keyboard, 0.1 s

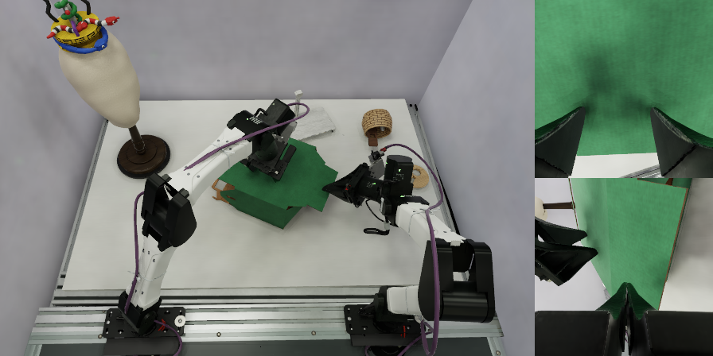R 174 812 477, -69 45 57, 43 89 -17, 0. L 1 810 526, 17 92 34, 87 2 -49, 69. Camera 952, 1 85 53, 100 -1 0

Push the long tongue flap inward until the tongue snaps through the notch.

-
